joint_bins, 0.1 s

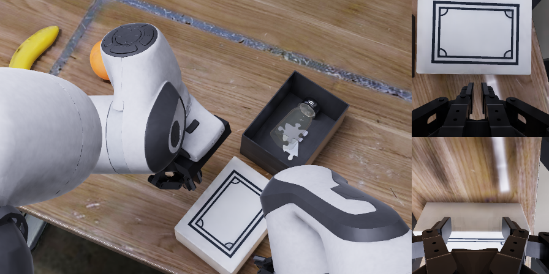R joints 8 10 25 -148 89 165 7, 386 8 74, 14 48 -87, -96 26 0, 60. L joints 1 6 -7 -145 -26 145 76, 433 170 90, -8 -26 -96, -97 26 1, 10. Camera 106 7 1046, 38 16 -91, 39 -92 0

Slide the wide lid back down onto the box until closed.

129 135 128 132 136 131 119 255 128 133 127 129 126 132 129 31
